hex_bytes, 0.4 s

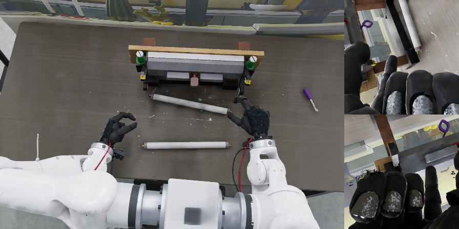R 223 1008 391, -80 36 49, -43 24 -87, 30, tips 0 -135 204, 3 -171 195, 2 -128 109, 15 -127 98, 24 -125 89. L -123 1093 364, 91 -10 39, -25 63 74, 30, tips -16 139 192, -8 172 187, -18 123 105, -6 123 92, 0 126 80. Camera 1253, 1 94 34, 100 -1 0

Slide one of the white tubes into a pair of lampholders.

92B8ECA076B7A327B5A518008008008008008008008008008008008008008008008E67F67AB7937B671EA39800800800800800800800800800800800800800800800
